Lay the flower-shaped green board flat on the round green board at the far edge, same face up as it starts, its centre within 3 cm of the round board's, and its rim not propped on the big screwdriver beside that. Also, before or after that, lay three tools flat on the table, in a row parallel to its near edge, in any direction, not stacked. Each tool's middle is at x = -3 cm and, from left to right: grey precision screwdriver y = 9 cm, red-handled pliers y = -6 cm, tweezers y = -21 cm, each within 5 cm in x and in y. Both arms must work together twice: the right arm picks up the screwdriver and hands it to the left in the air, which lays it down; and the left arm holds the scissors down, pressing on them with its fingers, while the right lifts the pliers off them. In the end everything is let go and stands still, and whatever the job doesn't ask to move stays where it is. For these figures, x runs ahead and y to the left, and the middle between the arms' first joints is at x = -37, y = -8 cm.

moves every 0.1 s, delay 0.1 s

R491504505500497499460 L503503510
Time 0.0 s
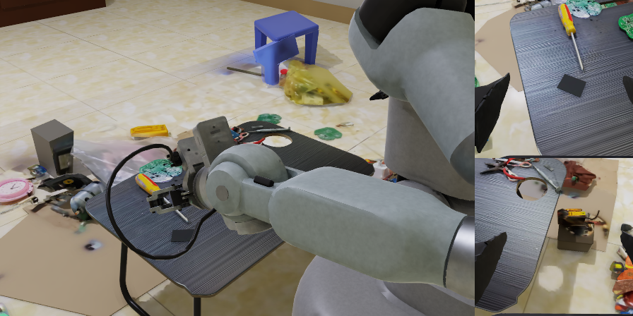C529 R587617547429557540549500587092e680587435 L475618434461557572588500548093e571566320

R482509509500494498460 L507506520499500500500
R466517517499489496460e518511569 L514509539498500499500
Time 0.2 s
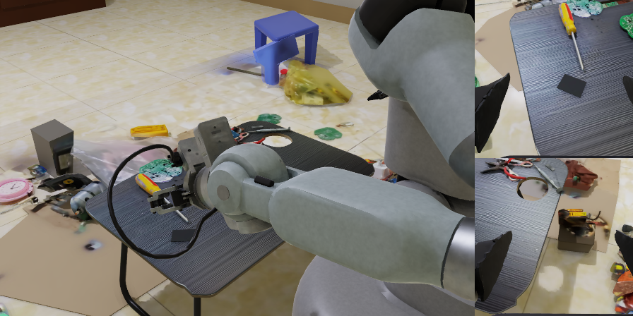C529 R584619548428558538545499589066e682589442 L476619437461558572588500548093e569568320

R455523522498486495467e516512592 L517511551498500499500e461525504
R448526526499483493479 L522511561499501499500e451532510
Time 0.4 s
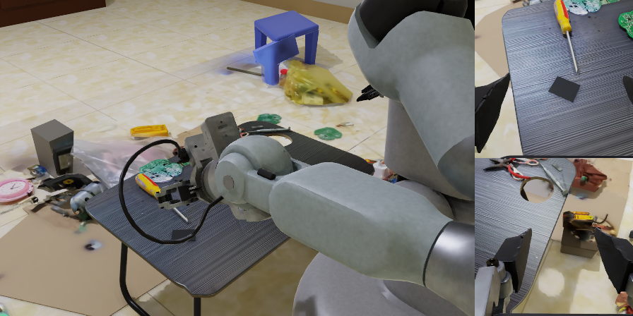C529 R575623552427561530536498593044e684591458 L478622446460559570587501550093e563573322

R446528528499482493488 L524515562498501498500
R446529530499481493500 L524515564498501498500
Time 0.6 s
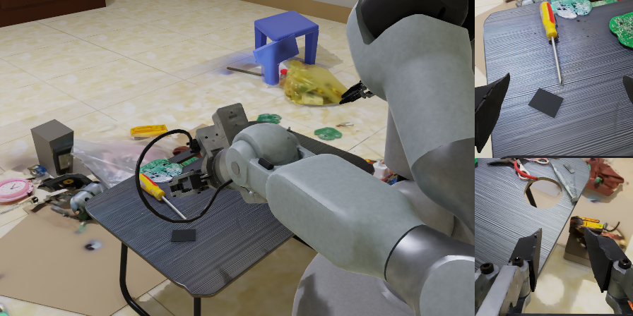C529 R563628557426565520524498597034e683593479 L483626458460562568587501549093e554582326

R448530530498482493500 L522515564498501498500e418531530
R451529530498484493500 L523517563497502498500e406524538
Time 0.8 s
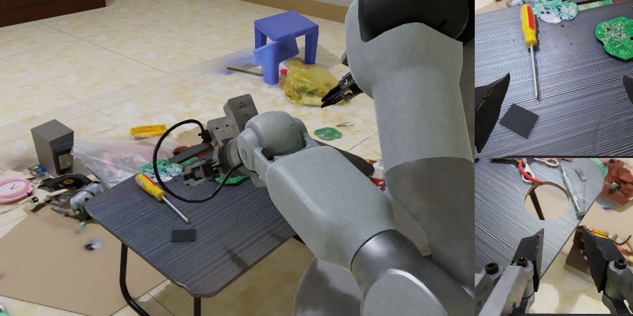C529 R552634563427568509510498599033e677594497 L487628471461563567586500550093e540589333

R453527529499485493500e456489574 L522519561496502499500
R462522524499488494500e459489557 L521517558497501499500
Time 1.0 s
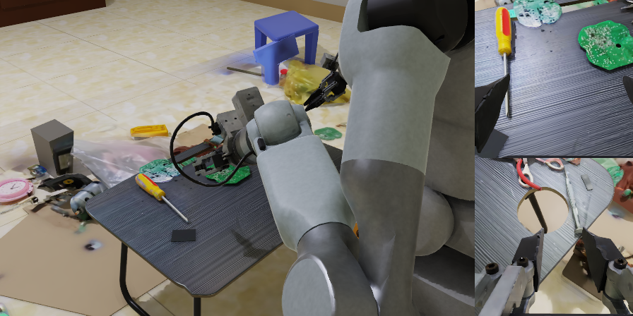C529 R542639568430571500499499600033e669592512 L491632483462565566587501550093e525595343

R470519521499490495500 L520517554497501499500e460525562
R479515515499493496500 L515514545e471518553
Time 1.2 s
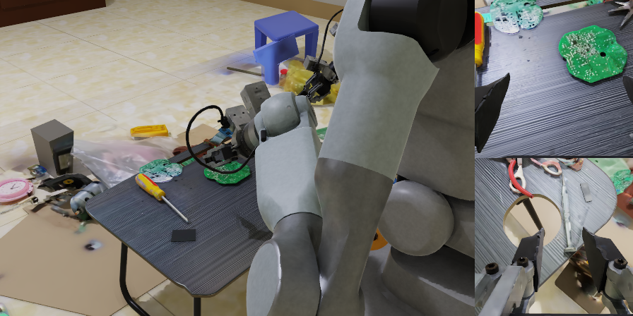C529 R536642572433574494491500600033e661590521 L496635494463567565587500550093e517600355

R484510511499496498500 L511512537498500500500
R492506504 L508509525
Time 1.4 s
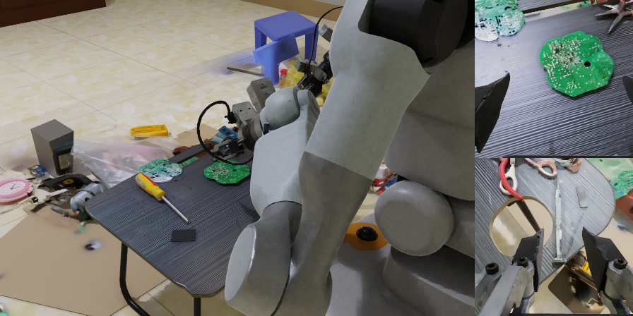C529 R533644574434575492488500599033e657590525 L498637502462567564587501550093e514604364

R498503501 L507506518e485502523
L502504507e484497512
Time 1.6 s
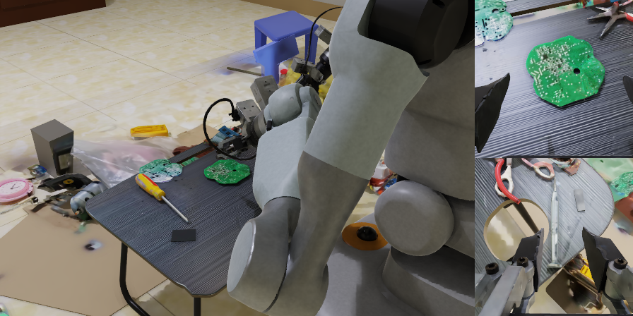C529 R533644575434575492488500599033e655590526 L500638505463568564587500550093e512605368

L499502502
hold
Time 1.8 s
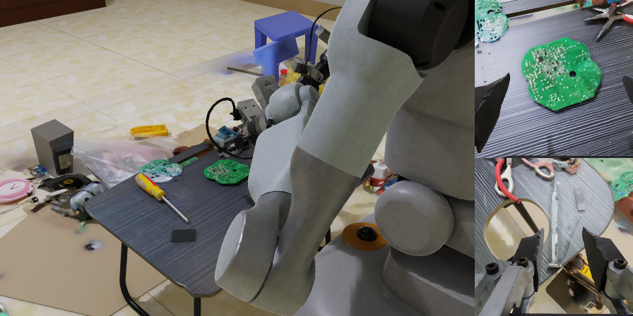C529 R533644575434575492488500599033e655590526 L500638506463568564587501550093e510604370

hold
hold
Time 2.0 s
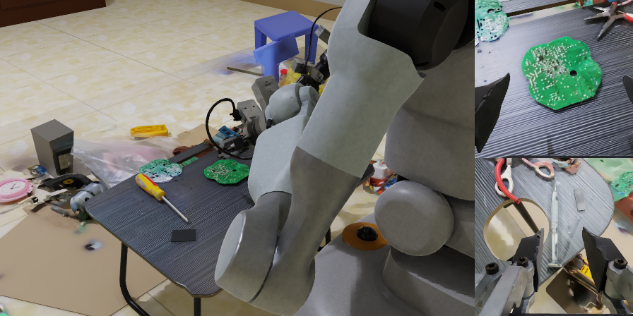C529 R533644575434575491488501599033e655590526 L500639506463568563587501550093e510604370

hold
R498504499 L500506500496500498500
R497508498 L500511500492500496500
R495512497 L500517501488500493500e461486529
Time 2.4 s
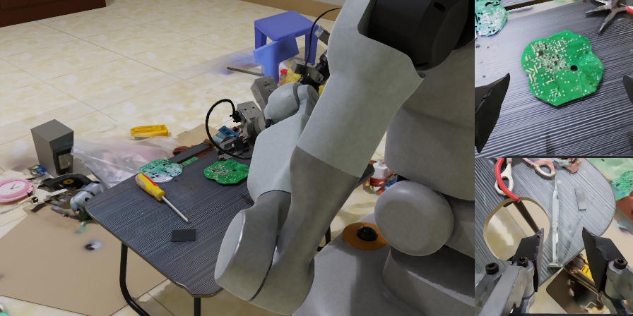C529 R532646574434575491487501599033e655591526 L500641506465573559587501550093e507603373

R495515497 L499524500485500492500
R495515496 L496526501484500493500
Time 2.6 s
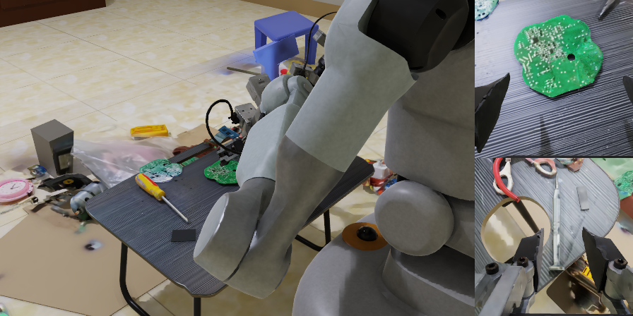C529 R531648574434575491487500599033e654592525 L501646505470581551587501549093e500601380

R496513497 L499527502484500492500e463478540
R497509498 L497521502486500493500e469478535
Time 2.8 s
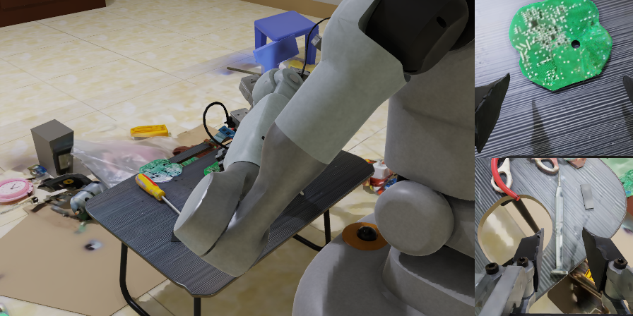C529 R530651573434575491487501599033e653593525 L502652506477588541587500549093e493597387

R498507499 L495517501488500495500
R499504500 L498513500492500497500
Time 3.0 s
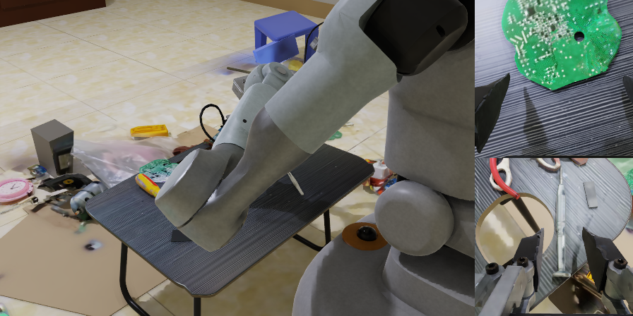C529 R530652573434575491488501599033e652593524 L501655506480592533587501549093e489594393

L500510501495500498500e486486515
L500506500497500498500e487487509
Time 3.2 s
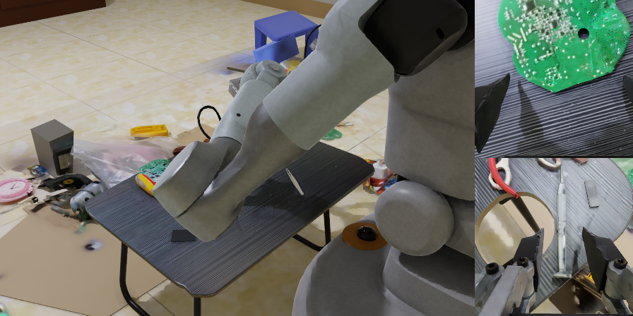C529 R530653573434575491488501599033e652593524 L501657506482594530587501549093e486592396

L497501500
hold
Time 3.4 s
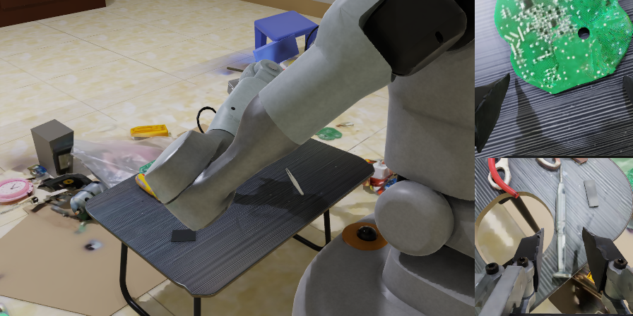C529 R530653573434575491488501599033e652593524 L500657506482594529587502549093e485590397

hold
hold
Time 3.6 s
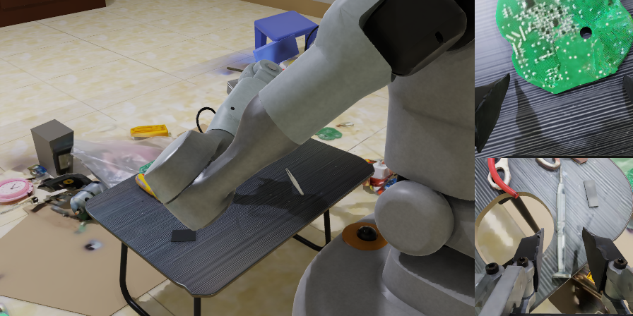C529 R530653573434575491488501599033e652593524 L500658506482594529587502549093e485590397

R500506500 L500503501
R500513500 L498506503
R500514499 L497506505e488487508
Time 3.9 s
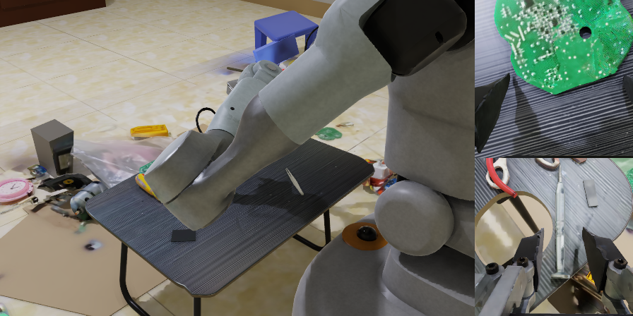C529 R529655573434574492488500599033e652594524 L500659506482594529587502549093e484589398

R501511499 L498504506e484482511
R500505500 L496501503
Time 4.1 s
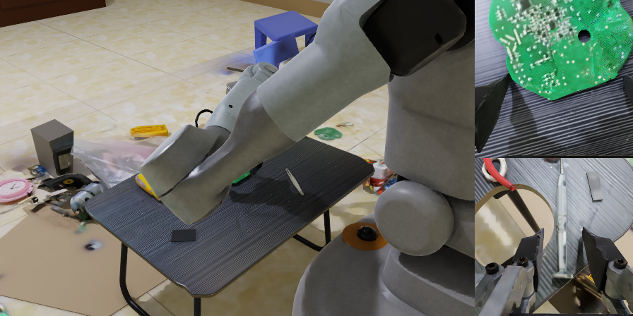C529 R529657573434575491488500599033e651594523 L500659508482594529587501549093e482587399

R500503500 L498501500
hold
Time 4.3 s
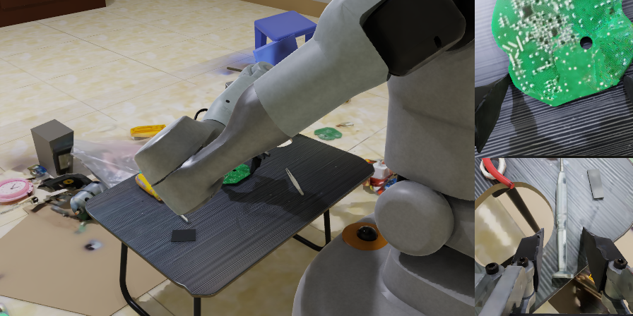C529 R529657573434574491488500599033e651594523 L499659508482594529587502549093e481586400

hold
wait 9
R501501500500500499468 L500501500500501500460
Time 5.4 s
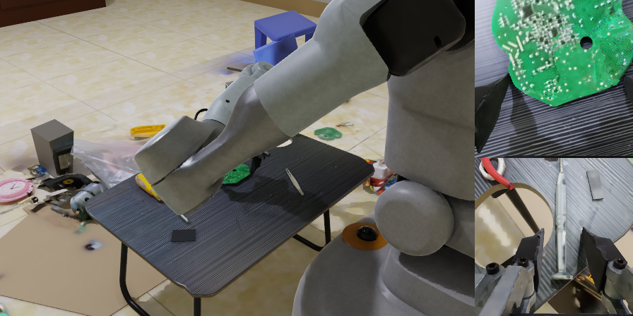C529 R529657573434574491488500599032e651594523 L499659508482594529587502549093e481586400

R501501500500500499468 L500501500500501500460
R501501498500500500478 L499501499499500501460
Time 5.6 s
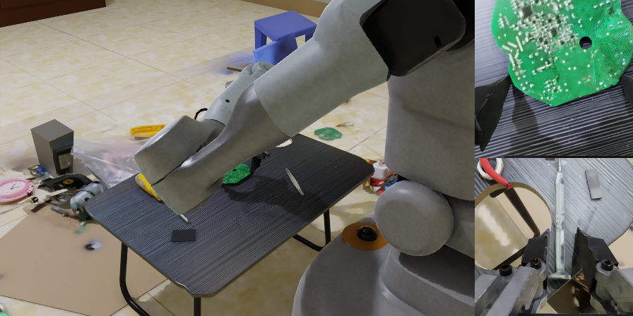C529 R529658573434575492488500599008e651594523 L500659508482594530587501548090e481586400

R501499499500500500494 L499501498499500501460
R501499499500500500494 L499501499500500500460
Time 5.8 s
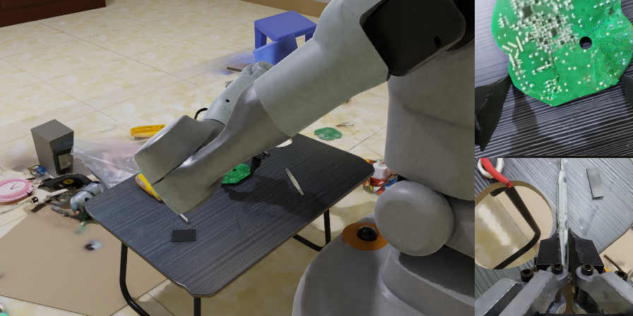C529 R529658573434575492488500599008e651594523 L500659508482594529587502548090e481586400

R500499500500500500494 L499501499
R500490500 L498492499
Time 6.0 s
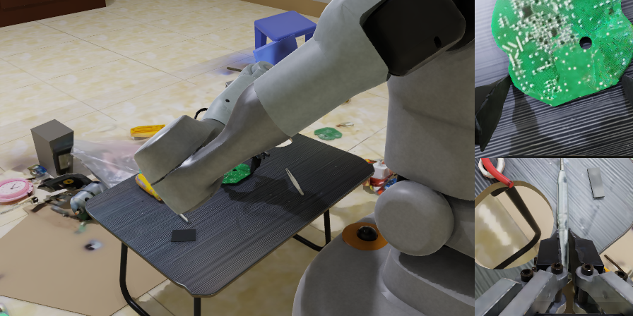C529 R529658573434575492488500599008e651594523 L500659508483594529587501548090e481585400

R500480500 L497483499
R496467491501495501494 L484475503500498501490e484478505
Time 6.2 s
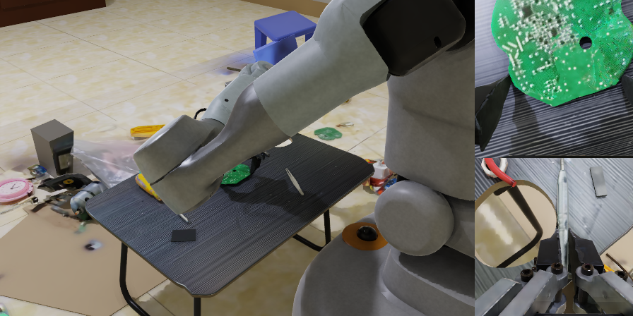C529 R530656572435576491488501599008e652594524 L499658507483595528587502549090e479584400

R491459482501491502494 L473472508501496501490e479471506
R484460465501486502494 L453481510501493502490
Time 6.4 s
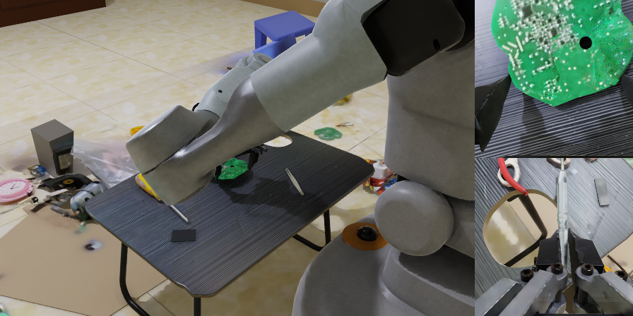C529 R529649568436575487482501598008e653592525 L494652508482594527586502551090e476580401

R481465453501482501494 L444492509501491501490
R480473445501481501494 L441497508501489500490
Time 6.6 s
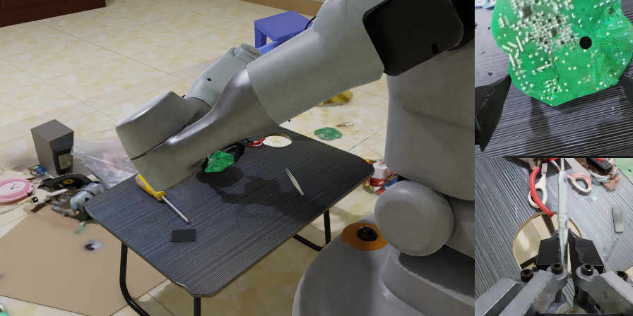C529 R526643558438575479470502595008e652590528 L484651509480594526583502556090e474576401

R480479445502482501494 L442496509501489500490e488478506
R480484442501482501494 L453501508501492500490e488477508
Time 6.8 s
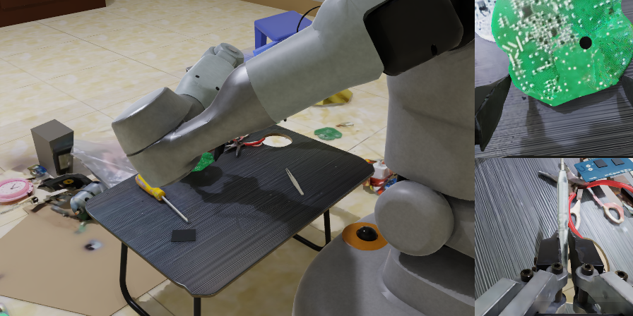C529 R523640547441576472459501591008e649590529 L473652511479594525578501562090e472573402

R478484440500482502494 L458505506501495502490
R480485446501483502494 L474513504
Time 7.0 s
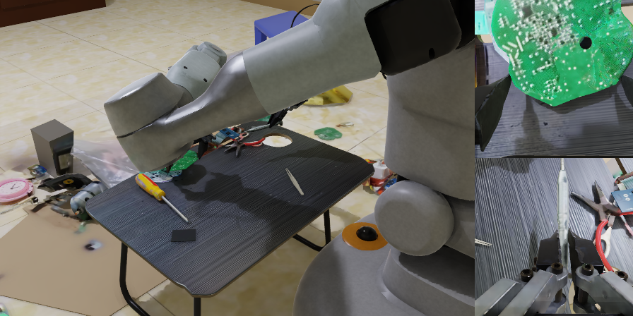C529 R519638535445575464447502585008e646590531 L465653512477594525576502565090e471570403

R482486450501484501494 L485515504
R484487459501487501494 L496511504e495488508
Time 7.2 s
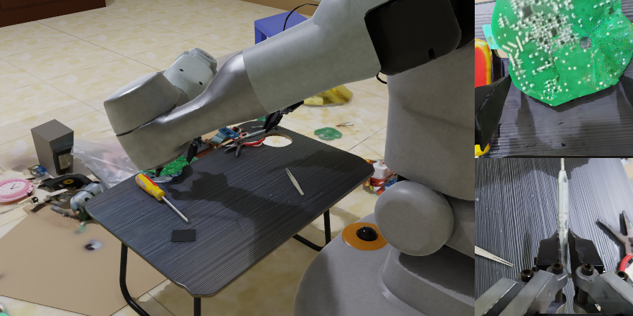C529 R516636525449575458438502579008e641591532 L461656512476594525575502566090e470569404

R486489466501490502494e484493510 L500508502e493484508
R490492478500493502494e491491511 L497500503
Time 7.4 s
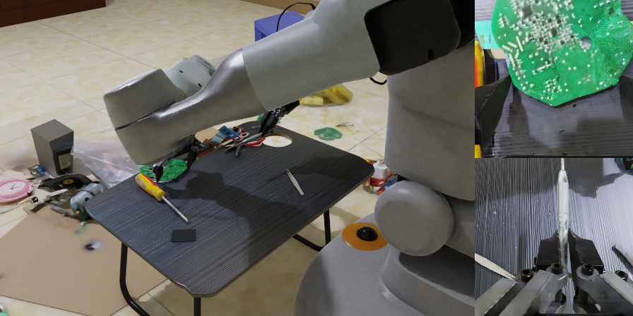C529 R513634517451575455433501574008e638590533 L461658513476594525575502566090e470567405

R494494486501495501494 L499499502
R496496496
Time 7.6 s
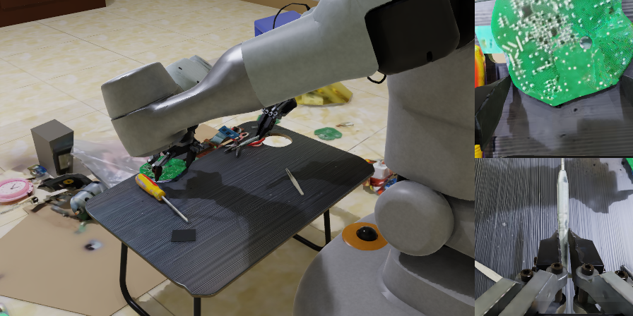C529 R512634514453575453430501572008e637589534 L461658513476594525575502566090e469566405

R497496499 L501499501e497493504
R497495500 L501499502e497493504
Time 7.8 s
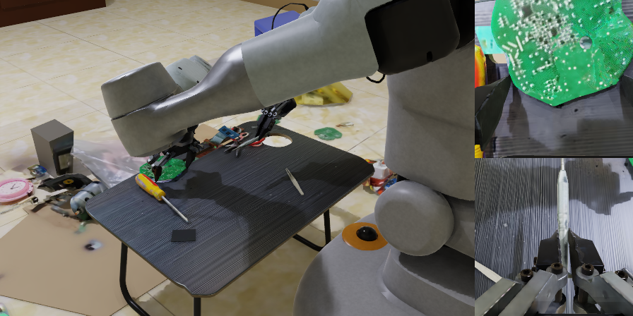C529 R512634514453575453430501571008e636588535 L461658513476594525575502566090e469565406

R497496500
R498497500
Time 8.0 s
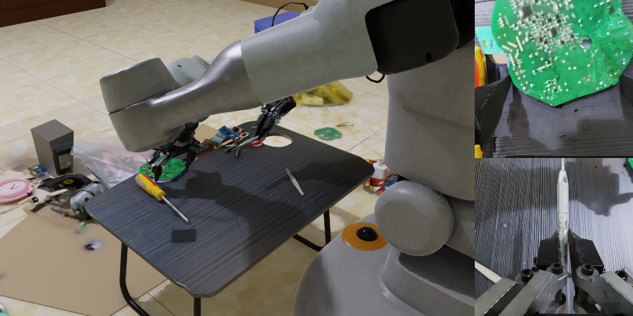C529 R512633513453575453430500571008e636588535 L461658513476594525575502566090e469565406

R499498500
hold
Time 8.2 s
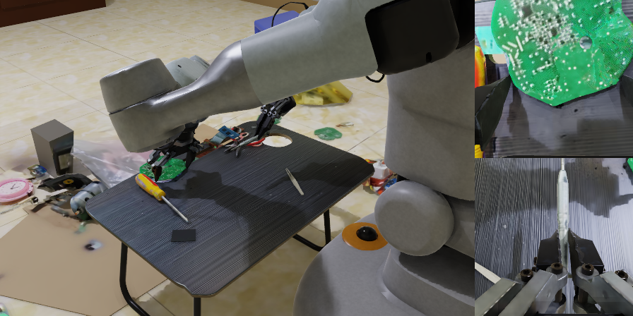C529 R512633513453575453430500571008e636588535 L461658513476594525575502566090e469565406

hold
hold
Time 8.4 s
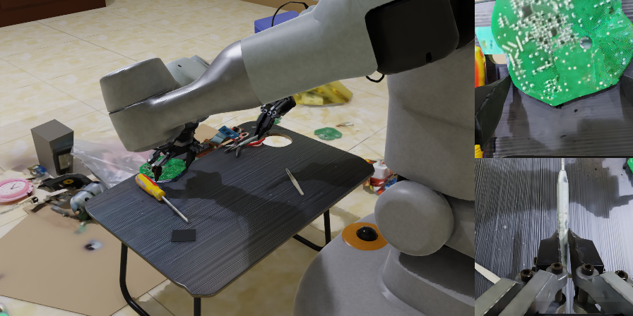C529 R512633513453575453430500571008e636588535 L461658513476594525575502566090e468564406

hold
hold
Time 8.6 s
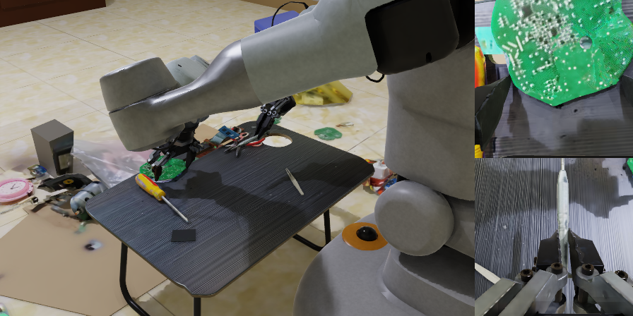C529 R511633513453575453430500571008e636588535 L461658513476594525575502566090e468564406

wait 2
L500500500500500500514
hold
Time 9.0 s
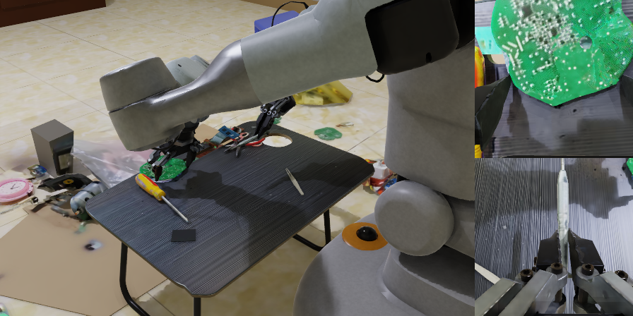C529 R511633513453575453430500571008e636588535 L461658513476594525575502566090e468564406

hold
hold
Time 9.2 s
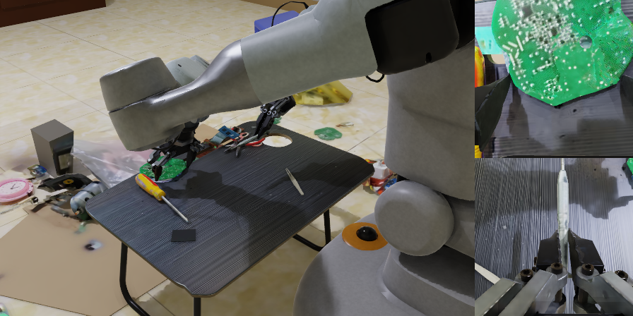C529 R511633513453575453430500571008e636588535 L461658513476594525575502566091e468564406

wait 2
L504496495
L508492491
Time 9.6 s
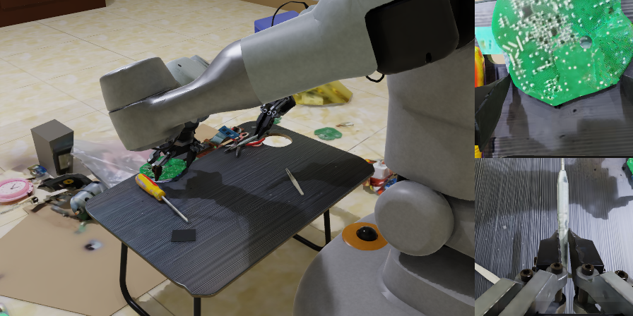C529 R511633513453575453430500571008e636588535 L462658513476594525575502566091e468564405

L511478487501506500500
L513466486503513500500e489472471
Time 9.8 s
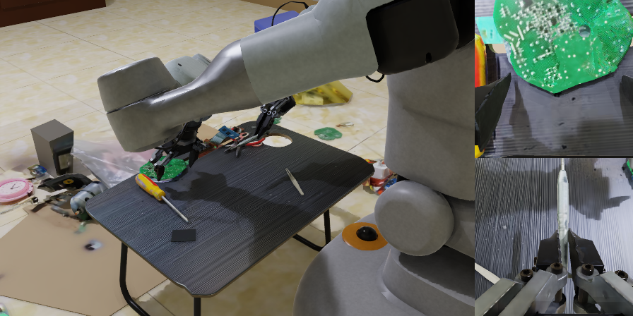C529 R511633513453575453430500571008e636588535 L464655510477594525577502563091e467561402

L517464488506520500500e488466464
L522469488507525500500
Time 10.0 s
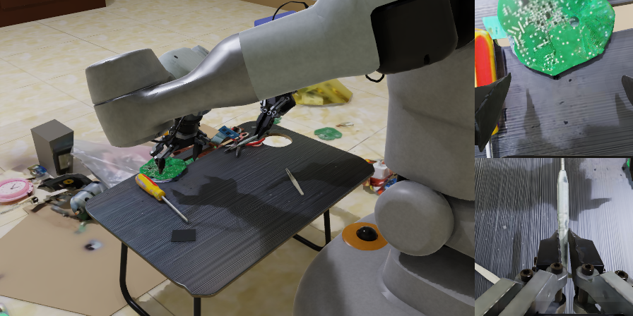C529 R511633513453575453430500571008e636588535 L466647508481593533585499552091e465556395

L525478488507526500500
L524481491507525500500
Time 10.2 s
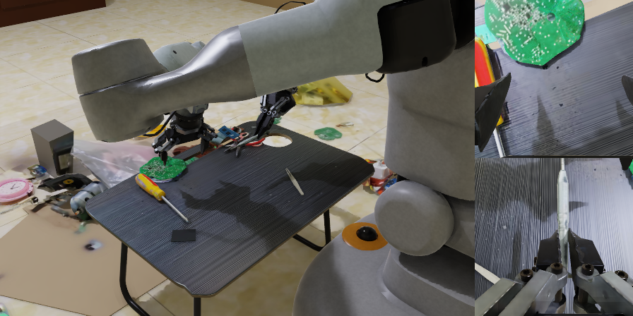C529 R511633513453575453430500571008e636588535 L471642506488590541594496535091e464552388

L524484492507525500500e498474477
L522484493507526500500e498471481
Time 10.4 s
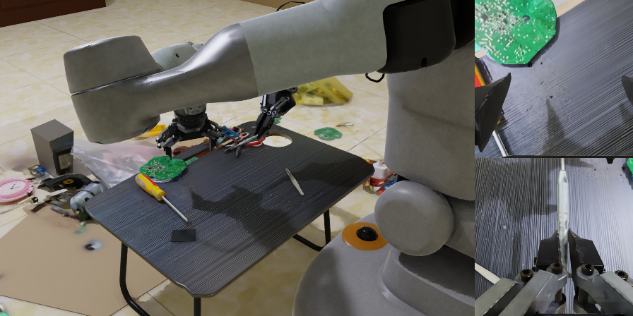C529 R511633513453575453430500571008e636588535 L477638505497588547598494516091e464547383

L520485491506526500500
L519485491507525500500
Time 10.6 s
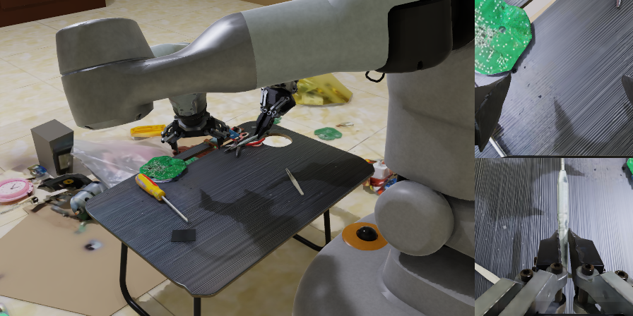C529 R511633513453575453430500571008e636588535 L481635503507586551600494496091e464542379

L519485492507524500500
L519485492507524500500e499481495
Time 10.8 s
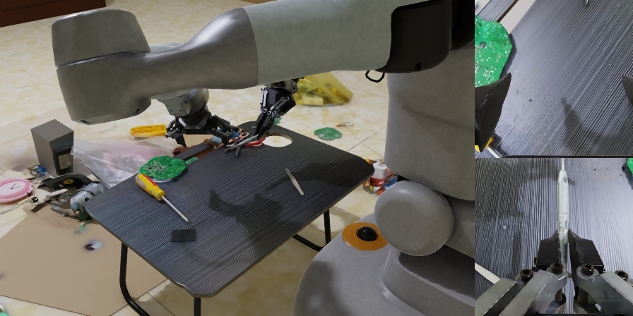C529 R511633513453575453430500571008e636588535 L486632502517583554597494478091e464539377

L519485494507525500500e499483500
L516487493506524501500
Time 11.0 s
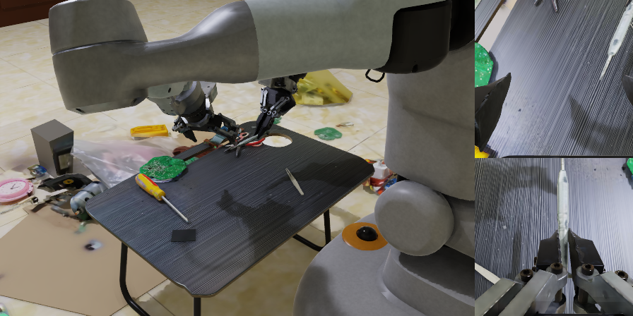C529 R511633513453575453430500571008e636588535 L491628501528579554591496459091e464536377

L520497502506521501500
L525506511505518501500
